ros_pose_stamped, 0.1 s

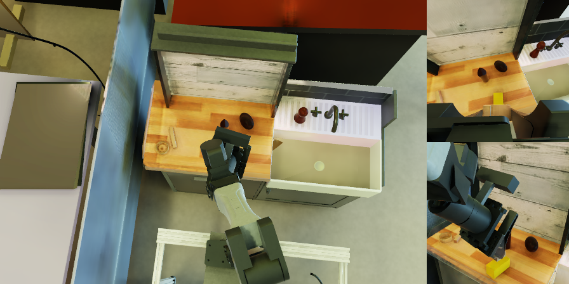R 269 61 174, 68 -15 -72, -21 -98 0, 54. Camera -35 76 1418, 27 3 -96, 10 -100 0
pose: {position: {x: 0.2692, y: 0.0606, z: 0.1736}, orientation: {x: 0.921, y: -0.097, z: 0.374, w: 0.042}}
gripper: {position: 0.0540}

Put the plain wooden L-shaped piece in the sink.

pose: {position: {x: 0.2724, y: 0.0612, z: 0.1805}, orientation: {x: 0.919, y: -0.106, z: 0.377, w: 0.042}}
gripper: {position: 0.0130}
